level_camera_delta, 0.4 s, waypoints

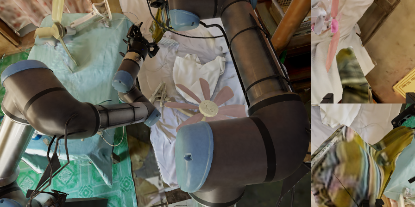R -11 626 664, -18 87 45, -93 0 -36, 9. L -77 761 662, 30 17 94, -68 -65 34, 87. Camera 1030, -6 92 38, 100 6 0

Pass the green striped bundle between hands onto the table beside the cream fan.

R500500500500500500491 L503502512500501501446
